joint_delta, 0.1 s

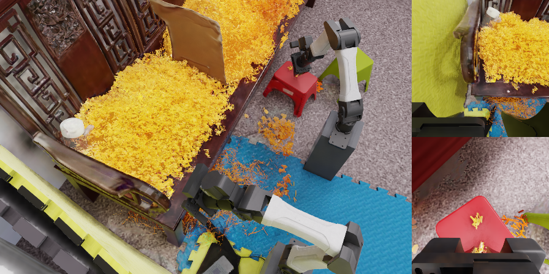R joints -49 138 66 10 0 0, 281 -634 189, 32 -36 -88, -75 -66 0, 21. L joints 1 72 71 -40 0 0, 337 316 569, 75 2 -66, 2 -100 0, 73. Camera 149 631 1592, 23 -45 -86, -89 -46 0

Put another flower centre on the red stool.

R497513509508501501496
